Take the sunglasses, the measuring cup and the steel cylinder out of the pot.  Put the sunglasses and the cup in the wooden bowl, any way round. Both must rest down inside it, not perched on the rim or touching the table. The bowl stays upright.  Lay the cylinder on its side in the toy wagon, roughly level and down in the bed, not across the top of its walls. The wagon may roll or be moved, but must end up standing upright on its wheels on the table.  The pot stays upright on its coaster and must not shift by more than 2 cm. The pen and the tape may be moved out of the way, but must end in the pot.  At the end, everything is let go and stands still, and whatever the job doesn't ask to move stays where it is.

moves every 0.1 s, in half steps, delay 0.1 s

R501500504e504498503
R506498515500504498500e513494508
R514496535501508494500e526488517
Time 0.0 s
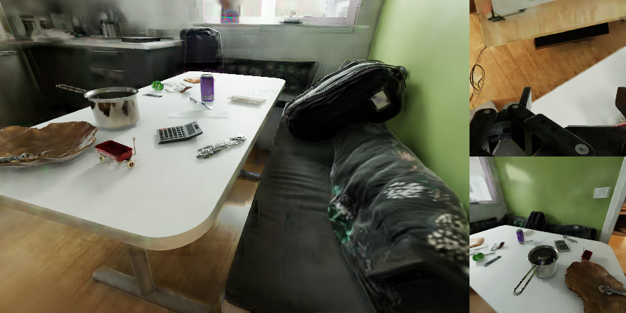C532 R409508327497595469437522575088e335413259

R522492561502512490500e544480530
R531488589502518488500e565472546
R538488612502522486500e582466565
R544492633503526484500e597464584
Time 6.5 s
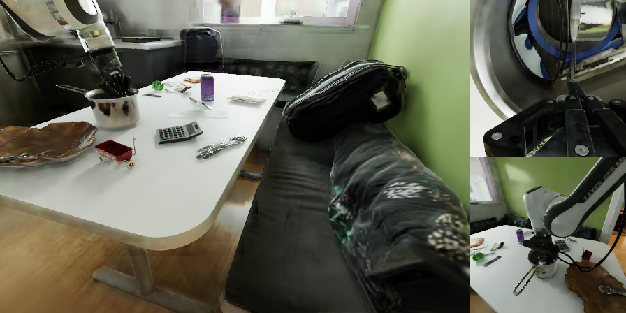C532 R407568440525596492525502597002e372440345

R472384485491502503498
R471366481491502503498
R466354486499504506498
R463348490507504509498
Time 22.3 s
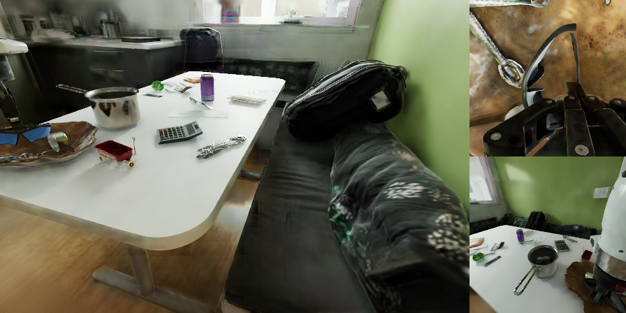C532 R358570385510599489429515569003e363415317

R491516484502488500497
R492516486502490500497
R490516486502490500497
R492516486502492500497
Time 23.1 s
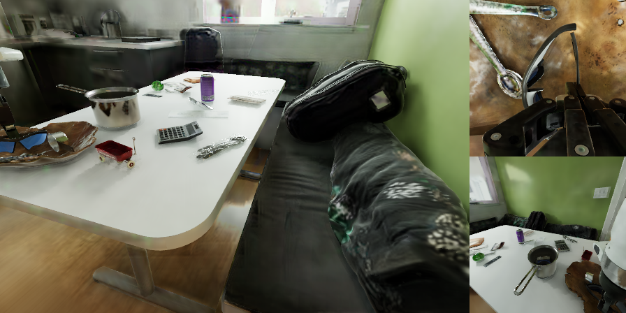C532 R357574382511599490424515564003e362416318

hold
hold
hold
hold
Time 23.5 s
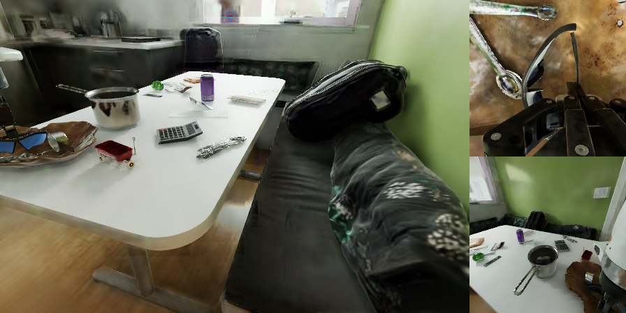C532 R356574382511599490424515563003e362416318

hold
hold
hold
hold
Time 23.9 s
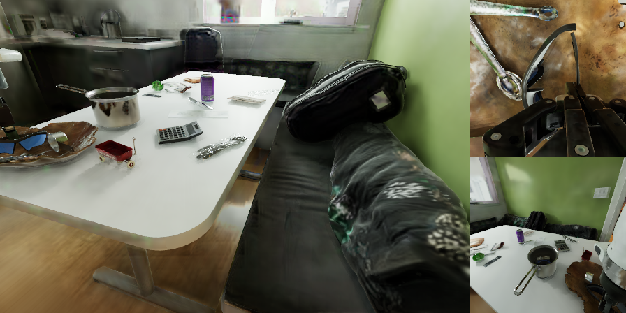C532 R356574382511599491424514563003e362416318

hold
R500496500500500500526
R500496500500500500526
R500498498500500500523
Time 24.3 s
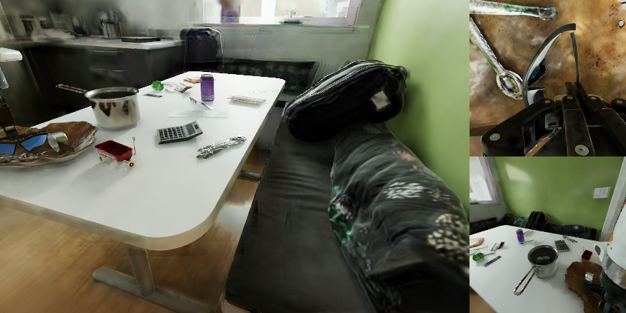C532 R356574382511599491424514563010e362416318

R501498494498500500514
R501472492498500500505
R499444492
R514418511492502501500
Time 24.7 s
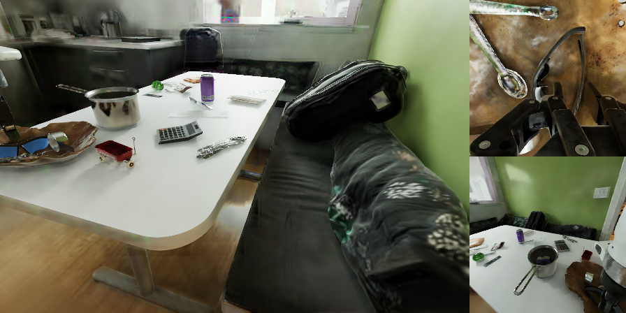C532 R357573382511599492424514564029e362415316

R528400525488504500500
R543410546486504500500
R550430563486504502500
R551452570486504502500
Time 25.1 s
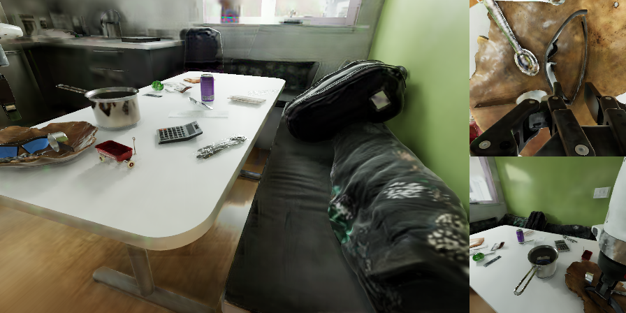C532 R362560386513598489426517565029e361412309

R550472574485504504500
R549484579485504506500
R549494583483506505500
R550500590483506505500
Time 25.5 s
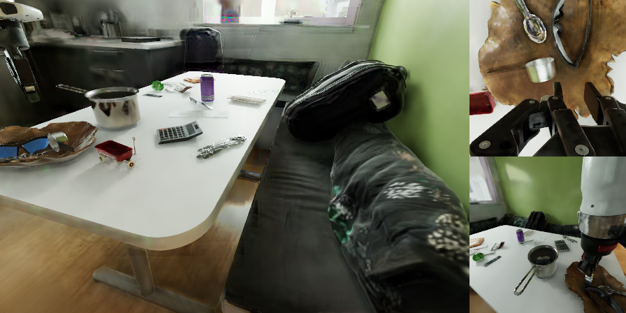C532 R370552395515598485428521566029e363413311

R549504594485506507500
R550506596485504507500
R534512571486502508500
R532514573489502506500
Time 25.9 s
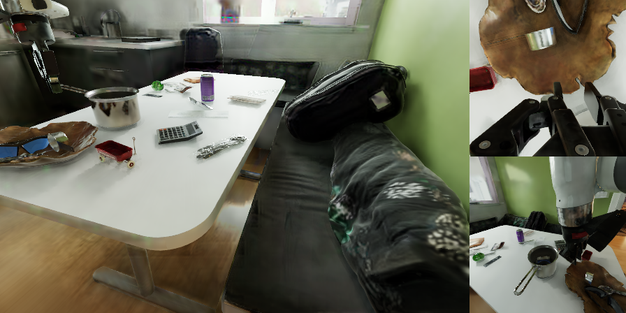C532 R379549406515597481430524567029e366417319

R533514577489502506500
R540512588489504506500
R535512577491502507500
R541518580491502507500
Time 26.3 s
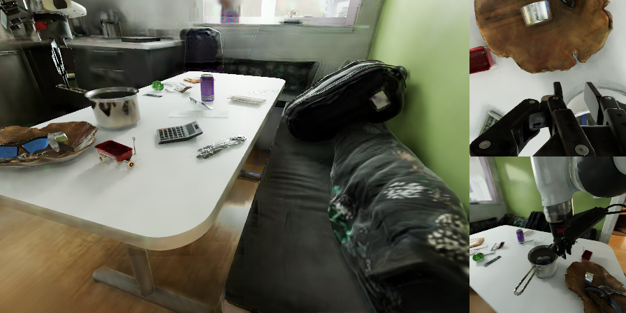C532 R384548416514597479431525568029e368421326

R543524582491502507500
R548526589489504506500
R540526576491502507500
R538546574491502507500
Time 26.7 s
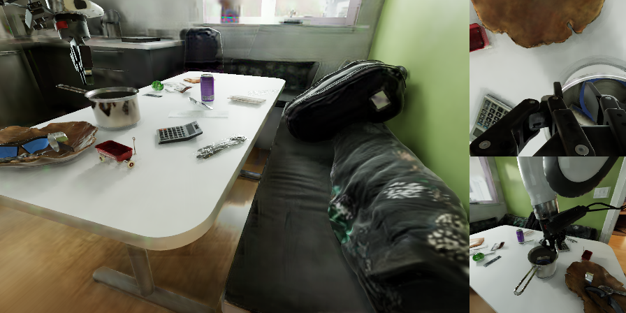C532 R391548426514596478432526569029e371428333

R538562572491502505500
R537572569489502504500
R529562554491502505500
R520566536491500505500
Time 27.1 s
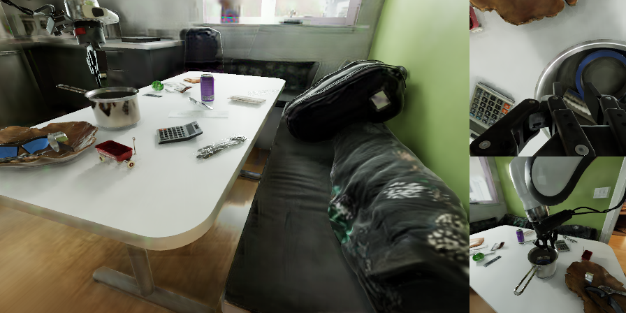C532 R396552434514596476434527570029e373436341

R511566520493498505500
R507562509493498505500
R505558507493498505500
R505552507495498503500
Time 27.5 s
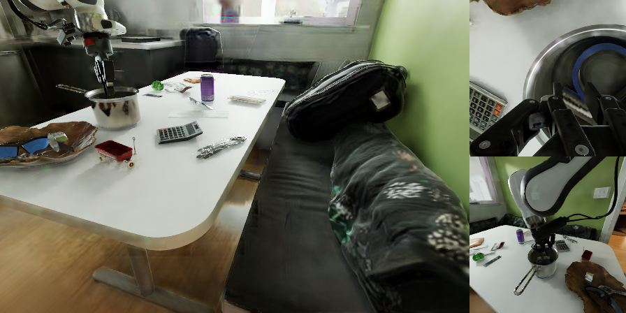C532 R397559437513596474434528570029e375442346

R505548509
R504544511
R504544511
R506544511
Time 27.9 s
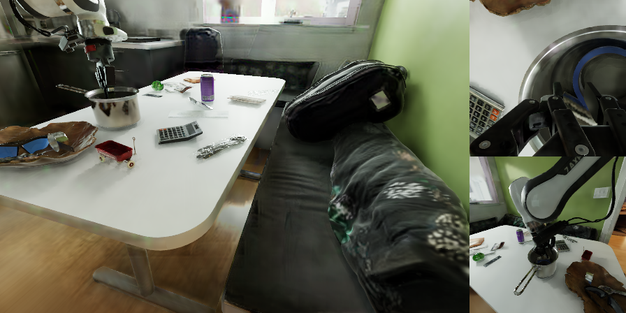C532 R397563436513595473434529569029e375444347

R506544511
R506538511
R504532511
R504528513
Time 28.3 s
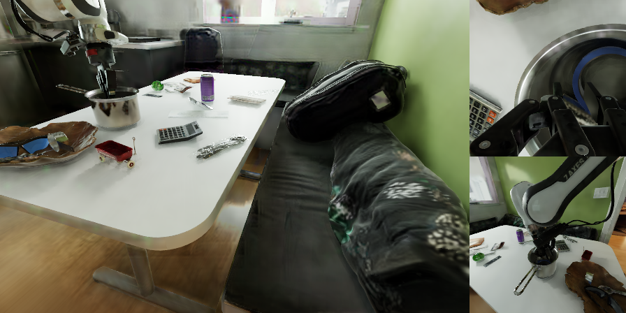C532 R397566436513595473434529569029e375445348

R504524513
R504524513
R504524511
R503524509
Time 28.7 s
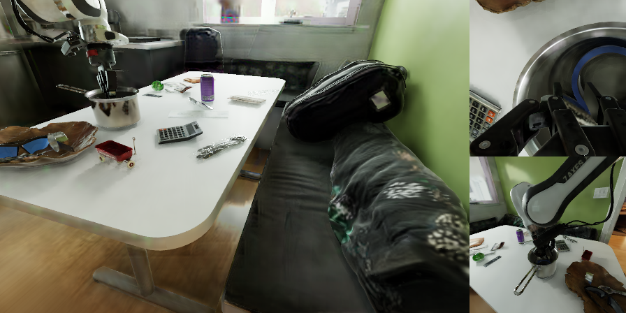C532 R398566436513595473434529569029e375446348

R503518507
R501510504
hold
R498496500
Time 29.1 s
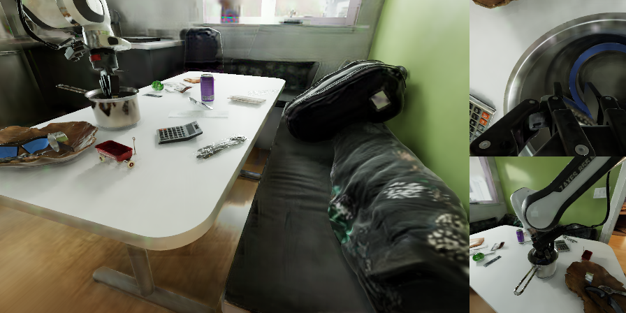C532 R398570437512595472433529569029e376449350

R496494499
R494494497
R495496495
R495496495
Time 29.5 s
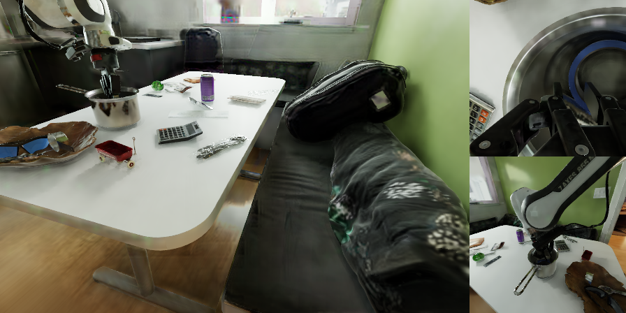C532 R399569438512595473433528569029e376449350

R495496493
R497496493
R499496494
R499496494
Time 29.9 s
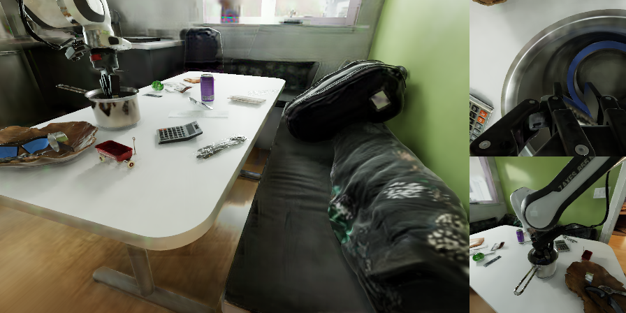C532 R398569438512596473433528569029e376449350

R499496494
R499496494
R497496493
R502516498500496502500
R508538503502492502500
R508548501502492502500
R508554503
R505554507
R505550509
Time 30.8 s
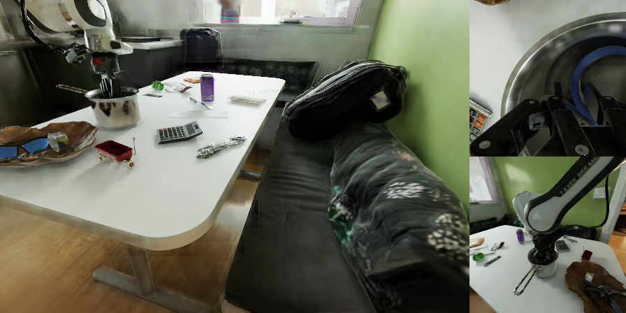C532 R399573436511595472431528567029e377450350

R505546509
R507542509502498498500
R507534507
R507526507
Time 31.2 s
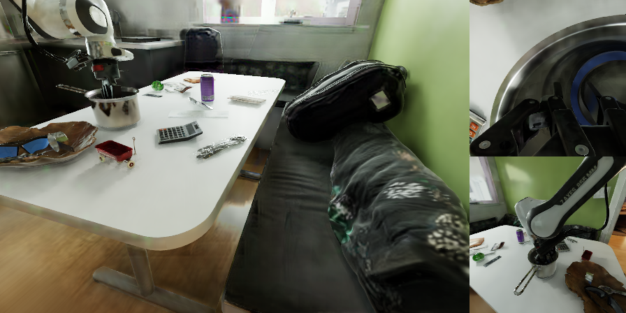C532 R398577435511595471431528566029e377452351

R508520510
R508518512
R508516512
R508516512
R508516514505498497471
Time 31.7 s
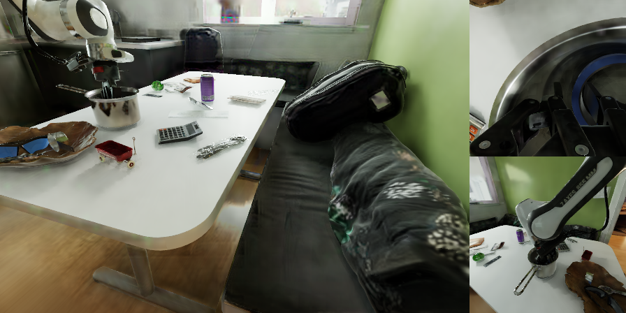C532 R398578435511595471430528566029e377452351

R506514511502500498471
R503512509502500498474
R501506506500500500484
R502490502498500500488
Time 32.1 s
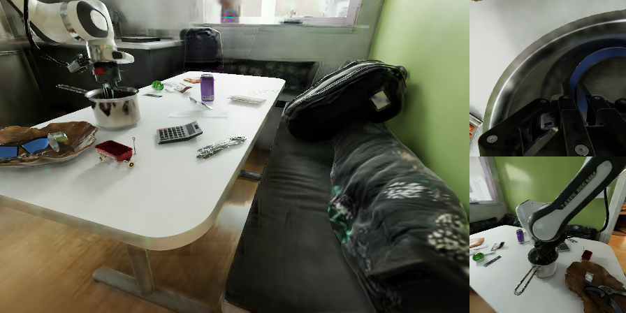C532 R399579435511595472430527566012e377452351

R502476498498502500488
R505456495498502500488
R508438489496502499490
R512418480494502499490
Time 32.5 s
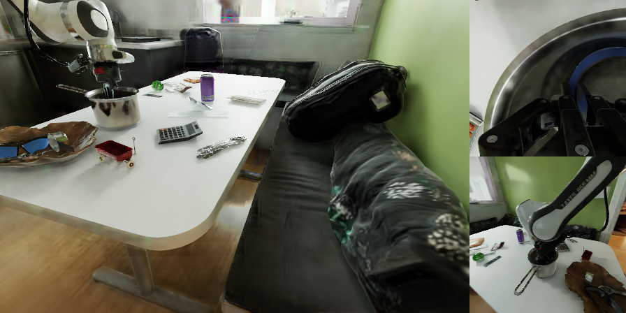C532 R399579436511596473430527566012e377452351

R514406468492502501490
R512392468492500501490
R506386466493500503490
R499376469493498503490
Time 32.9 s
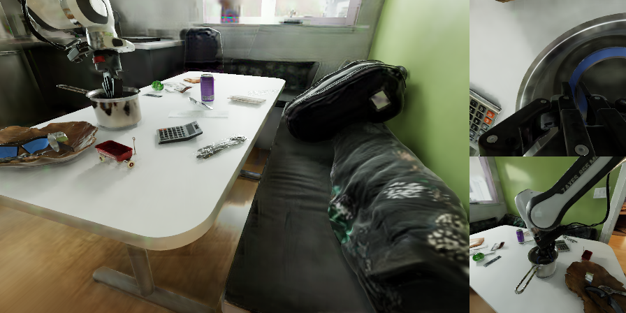C532 R402569435512595471431529567012e377447348

R493370472495496505490
R507362485497488508490
R525356496498484510490
R555368511498480512490
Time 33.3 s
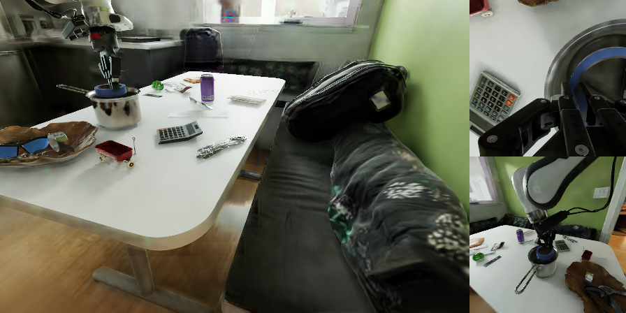C532 R404552435513595472429529564012e377441344

R578382528500480514490
R583422539500480514490
R579456548502482513490
R569484557502484513490
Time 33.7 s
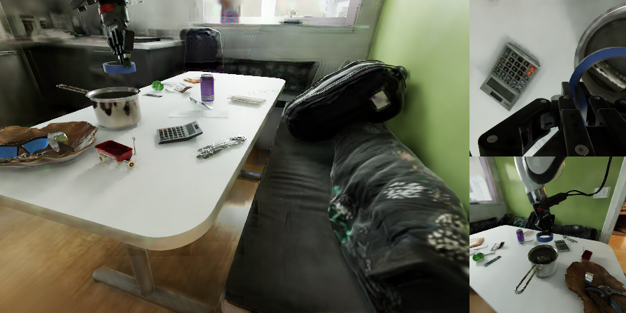C532 R417536438514596475422526557012e380439342

R544498548500488510490
R542514552502488511490
R543524554505488509490
R553530558507486507490
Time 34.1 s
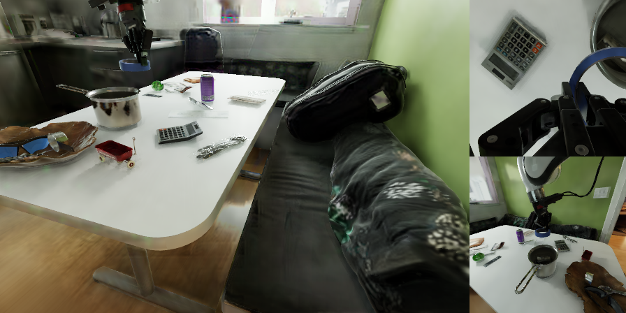C532 R427536444513597478418523552012e385447346

R546524551505488507490
R543538546507486505490
R539552543509486506490
R538564541510484504490
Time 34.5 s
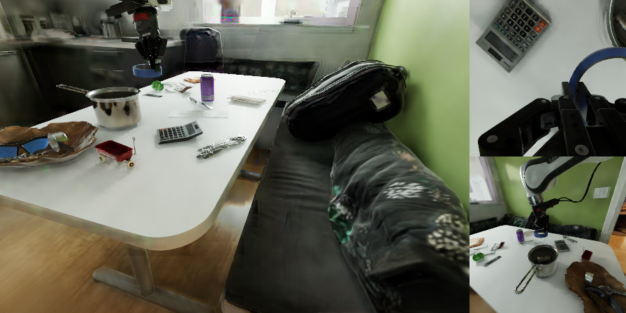C532 R435542450513598482414520548012e389456349

R534576536510484504490
R529582531510482504490
R525584529508482503490
R518584523506482503490
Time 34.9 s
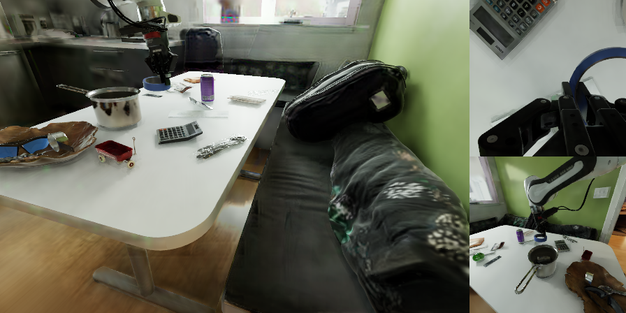C532 R441555453513598487411517542012e391464351

R513584518506482503490
R507580517504484503490
R504558515504486503490
R502548514504488503490
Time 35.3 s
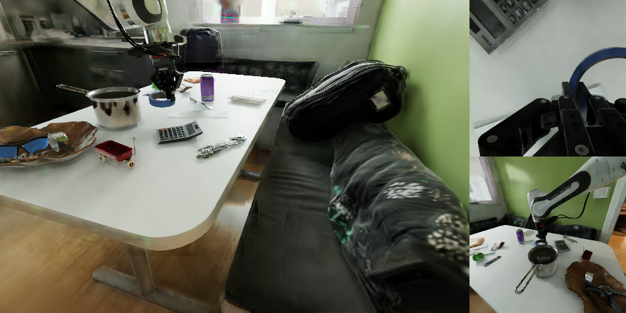C532 R443569454513599489408516536012e394471352

R499536516504490503490
R500530514504490503490
R500526514504492503490
R500522514504492501490
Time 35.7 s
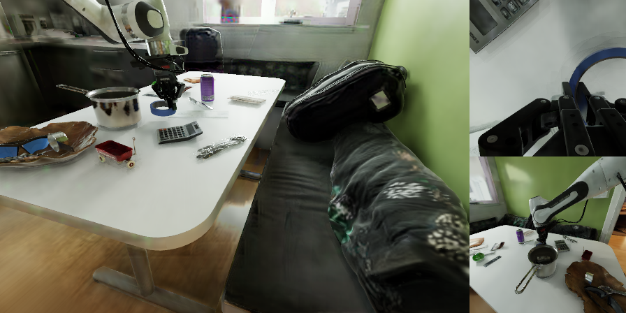C532 R444577454512599490406515532012e394475353

R500518514504492501490
R500514514502494500490
R498512512502494502490
R500512512502494502490
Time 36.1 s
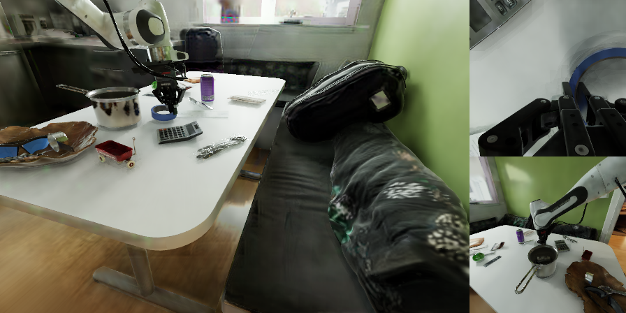C532 R444581454513599491406515530012e395477353

R500512512504494503490
R500506512
R500502512
R498502512
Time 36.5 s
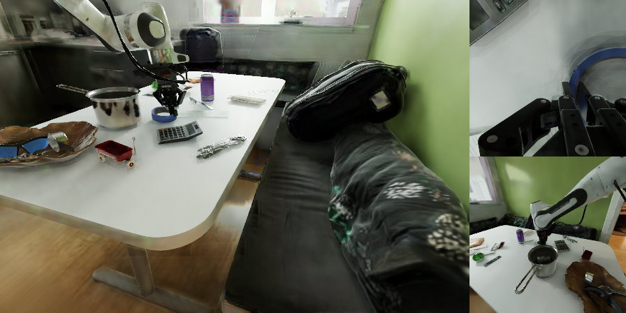C532 R444582454512599492405514528012e395478353

R498502510
R498502510
R498502510
R498502510
R499502508
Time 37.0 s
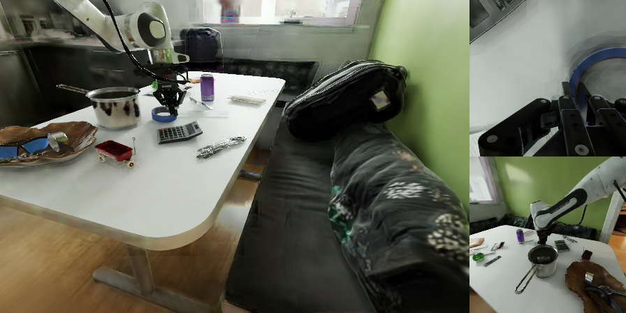C532 R444582455512599492405514528012e395479353

R499502506
R497502504
hold
hold
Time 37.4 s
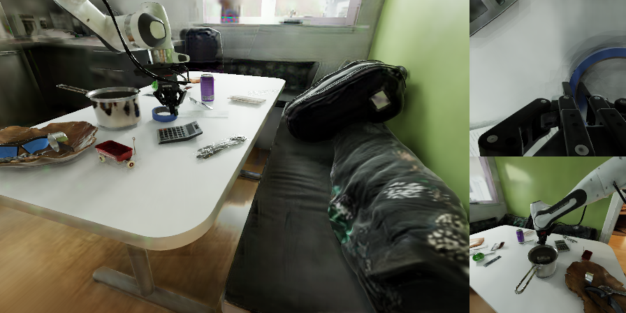C532 R444582456512599493405513527012e395480353

hold
hold
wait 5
R498500500498500500515
R498500500500500500515
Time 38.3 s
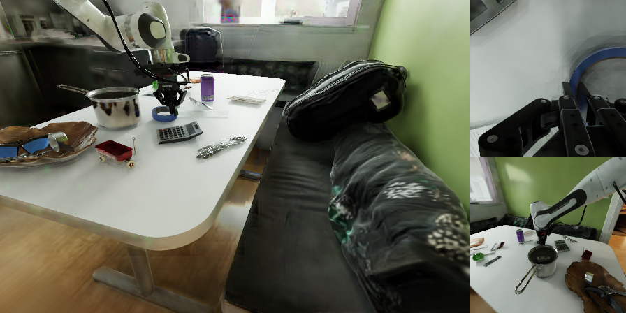C532 R444582456512599494405513527012e395480353

R496500497498500500515
R501496494498500500506
R508460499499500496500
R511428504
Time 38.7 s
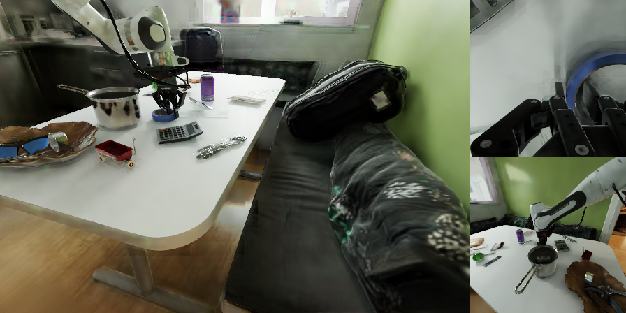C532 R443584456511599493405513527027e395480353

R505390505504492490518
R497360504504482487518
R467348492505472481515
R439348477506464479505
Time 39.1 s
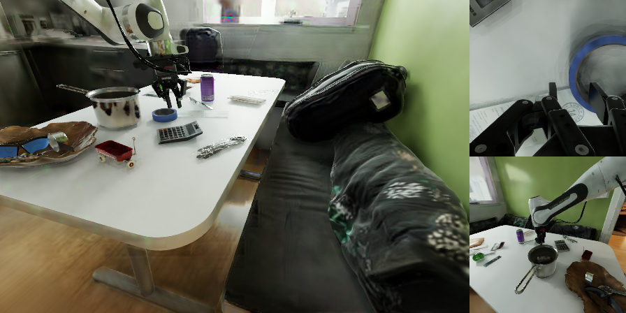C532 R444573460515599497404516523042e394474352

R416376459501464480500
R405406441499468482500
R408428431497472483500
R409450426496474485500
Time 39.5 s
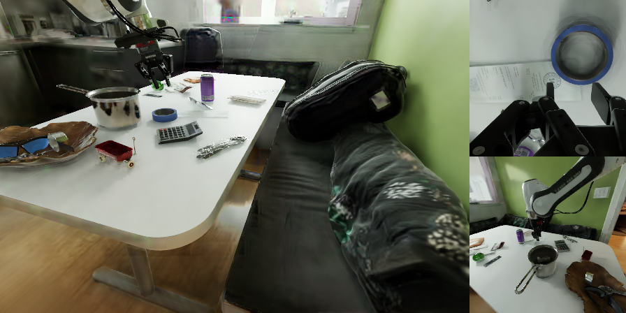C532 R433557462525597503403525507044e388456349

R412464422496478485500
R412470422496480487500
R433474430498488489500
R432482434498488489500
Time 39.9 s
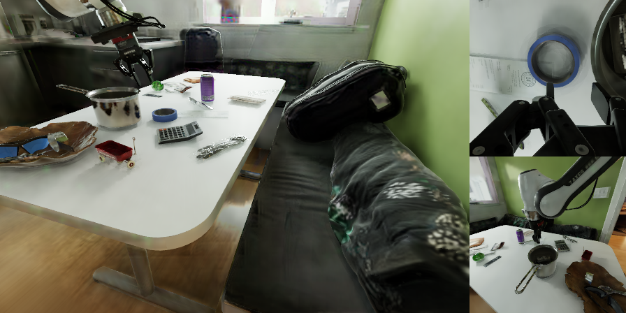C532 R419554457530595505405530493044e382444345

R434488438500486488500
R431494441500484488500
R442492447502488490500
R465504453501494492500
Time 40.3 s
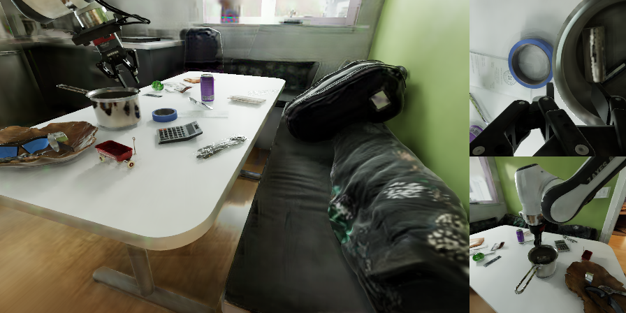C532 R408555453534594506408534484044e378439342

R489510459503498492500
R504518466503500494500
R509518471503500494500
R510516475505502495500
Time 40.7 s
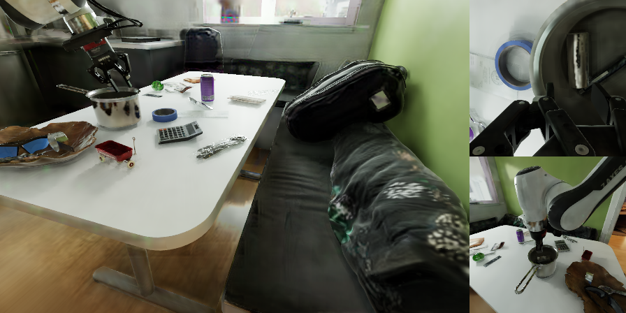C532 R404558450536593507409536480044e376438342

R509514481505502495500
R507514483505502497500
R507512485
R507512485
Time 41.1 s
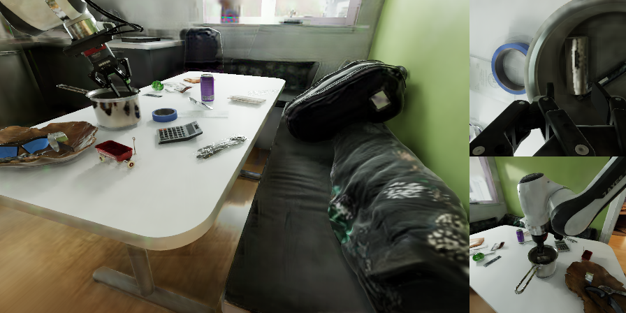C532 R404561449536593507410537479044e376438343

R509510485
R509504485505502497500
R509498485505502497500
R509494485503504496500
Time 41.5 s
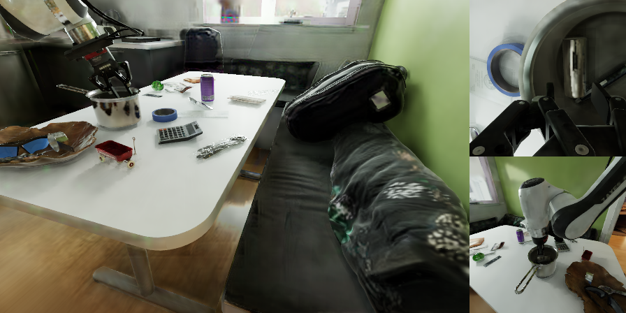C532 R404564449536593507410537478044e376439343

R509492485503504496500
R509492485503504496500
R506492487
R504490487
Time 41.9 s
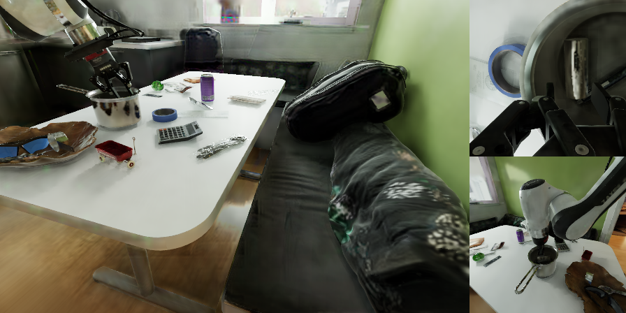C532 R405564449537592508410538479044e376439343

R502488488
R499488492
R499492496
R498496498
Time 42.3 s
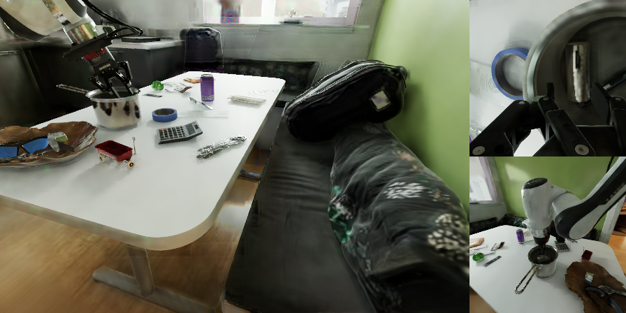C532 R405563447538592508410539480044e375438342

hold
R500504502
R500504502
R499504504
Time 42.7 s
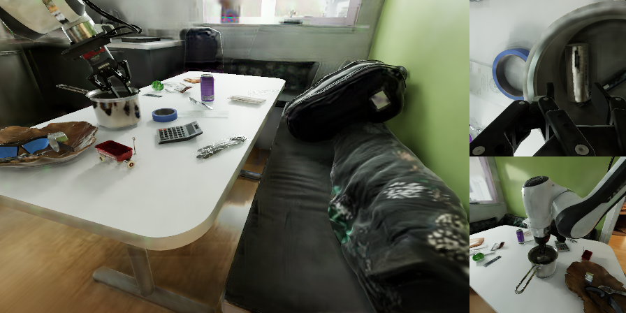C532 R405562447538592508410539480044e375438342

R499504504
R499504504
R501504504
R501504504
R501504504
R507532509502490500500
R512562514504480501500
R512562512504482501500
R511570506502486502500
R508566501500490502500
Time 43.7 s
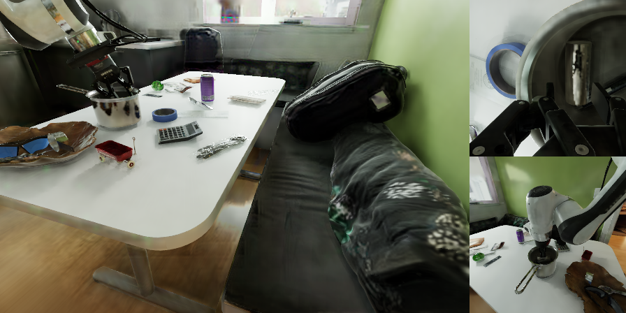C532 R406569448538592512412540475044e376440344

R506554503498492502500
R506546503
R505538507
R507532509
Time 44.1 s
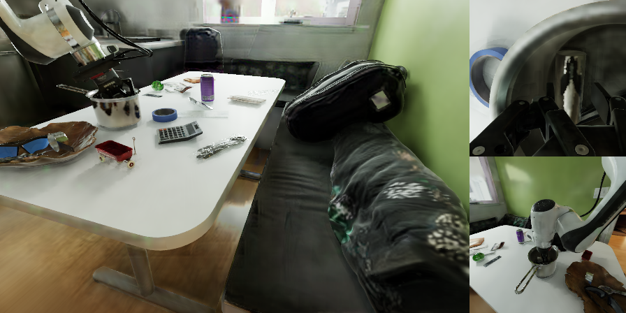C532 R406577447537592512412539472044e377444346

R507522509
R507514507
R507506509
R505502509
